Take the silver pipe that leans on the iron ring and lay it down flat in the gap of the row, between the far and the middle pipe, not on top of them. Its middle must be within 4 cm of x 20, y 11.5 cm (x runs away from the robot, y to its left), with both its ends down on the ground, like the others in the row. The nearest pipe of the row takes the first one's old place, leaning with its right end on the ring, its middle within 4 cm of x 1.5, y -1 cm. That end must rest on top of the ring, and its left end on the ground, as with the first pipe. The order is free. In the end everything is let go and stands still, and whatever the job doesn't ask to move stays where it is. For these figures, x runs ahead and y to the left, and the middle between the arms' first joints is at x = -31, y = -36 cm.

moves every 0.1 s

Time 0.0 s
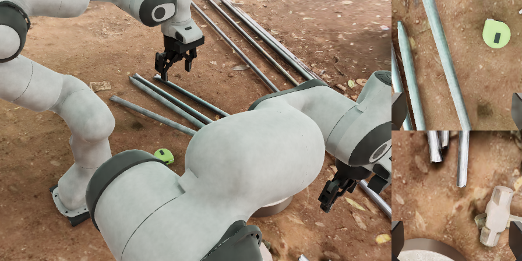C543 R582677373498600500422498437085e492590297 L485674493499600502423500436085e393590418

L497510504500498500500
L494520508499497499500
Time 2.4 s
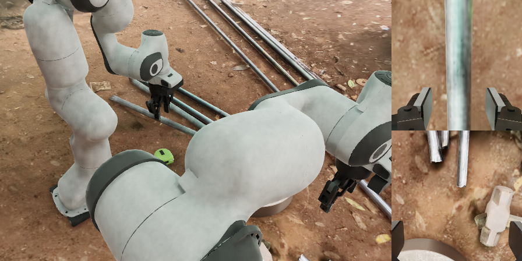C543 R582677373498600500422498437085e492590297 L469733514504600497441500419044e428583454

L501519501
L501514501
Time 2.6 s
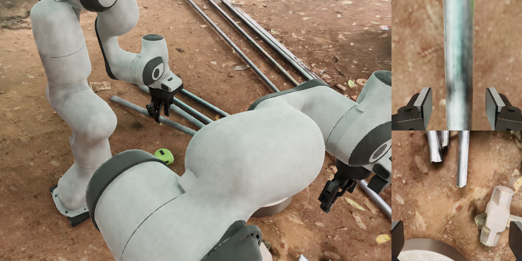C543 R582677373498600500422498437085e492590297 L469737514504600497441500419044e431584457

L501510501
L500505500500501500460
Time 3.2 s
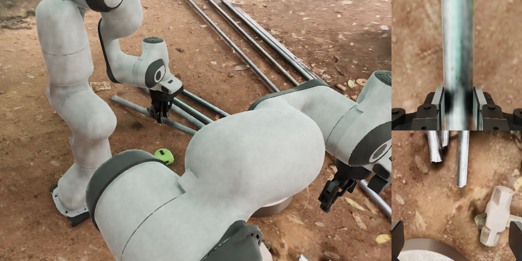C543 R582677373498600500422498437085e492590297 L469739514505600497441500419022e434585459

L500501500500500500478
L501489502500500500478
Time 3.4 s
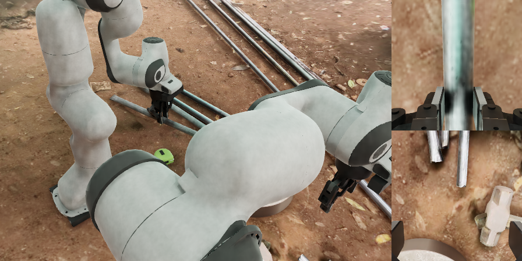C543 R582677373498600500422498437085e492590297 L469739514504600497441500419022e433584458

L502477503
L510464517501501501490
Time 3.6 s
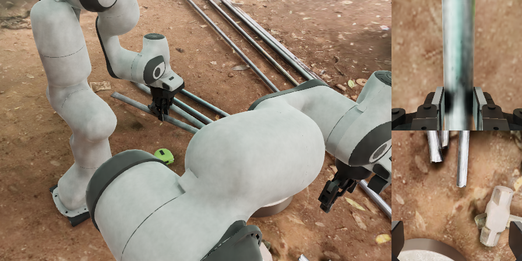C543 R582677373498600500422498437085e492590297 L471733516505600497440500420022e430584455

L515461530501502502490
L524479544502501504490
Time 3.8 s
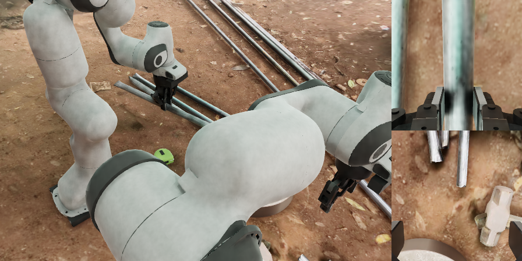C543 R582677373498600500422498437085e492590297 L474726523503600498439501421022e428583454

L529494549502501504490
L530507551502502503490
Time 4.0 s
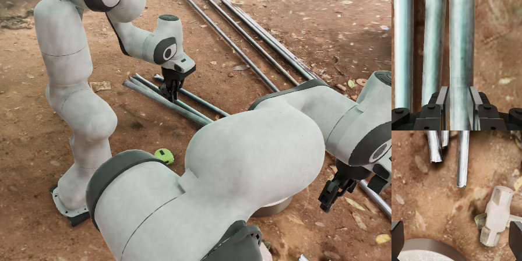C543 R582677373498600500422498437085e492590297 L481726533501600500438501422012e434585460

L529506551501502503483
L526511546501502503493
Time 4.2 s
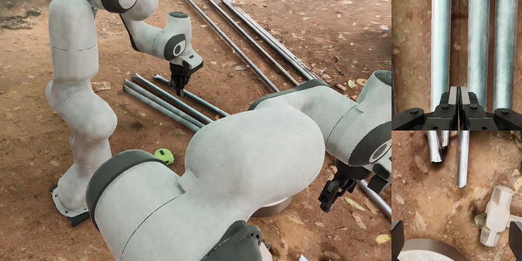C543 R582677373498600500422498437085e492590297 L487728543499600501436500423001e442589467

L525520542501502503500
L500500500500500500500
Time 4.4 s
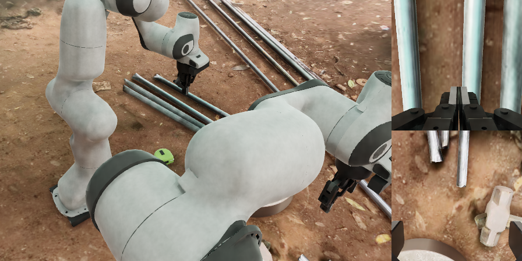C543 R582677373498600500422498437085e492590297 L491732550497600502435499424001e447592471

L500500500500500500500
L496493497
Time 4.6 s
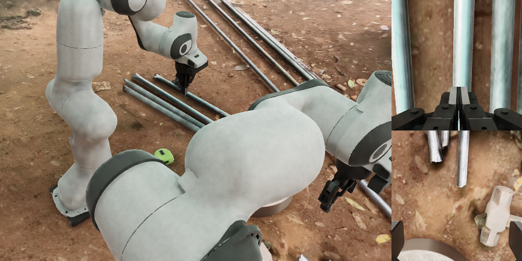C543 R582677373498600500422498437085e492590297 L490730547498600502435500424001e446591470

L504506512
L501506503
